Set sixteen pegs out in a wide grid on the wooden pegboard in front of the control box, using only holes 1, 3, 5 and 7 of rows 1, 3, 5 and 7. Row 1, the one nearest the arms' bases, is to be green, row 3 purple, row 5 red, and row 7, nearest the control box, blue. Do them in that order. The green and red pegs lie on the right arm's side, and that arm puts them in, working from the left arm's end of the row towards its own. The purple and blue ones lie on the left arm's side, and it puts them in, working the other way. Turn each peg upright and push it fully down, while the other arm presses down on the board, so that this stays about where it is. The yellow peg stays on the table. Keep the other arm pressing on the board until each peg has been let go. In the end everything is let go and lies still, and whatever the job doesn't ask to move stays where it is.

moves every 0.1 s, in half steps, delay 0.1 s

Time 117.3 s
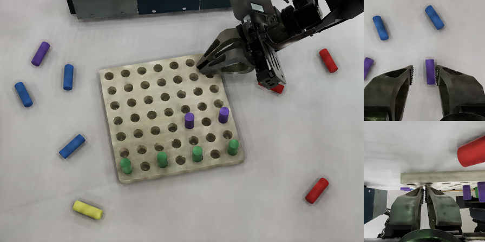C567 R509672347418554482520498402002 L420670352510589455401504486030

R500528490500498492500 L492492508
R500528490500498492500 L497494505
R500528490500498492500 L501492504
R500528490500498492500 L499494504
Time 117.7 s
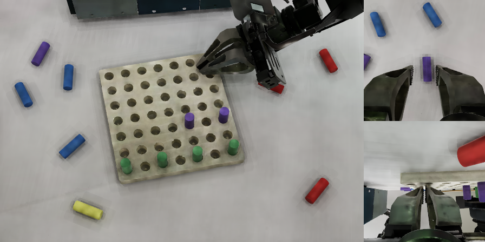C567 R509672347418554482520498402002 L418670353510589456401503485030

R500528490500498492500 L499494504
R500528490500498492500 L501494502
R500528490500498492500 L501496502
R500528490500498492500
R500528490500498492500
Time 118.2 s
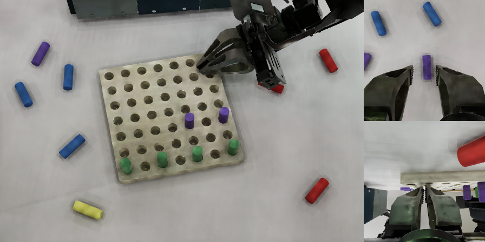C567 R509672347418554482520498402002 L418670353510590457401503485030

R501530488500498492500
R500528490500498492500
R500528490500498492500 L498510501495498503500
R501530488500498492500 L493520502491494504500
R500528490500498492500 L496532501489494503500
R500528490500498492500 L497540495489494503500
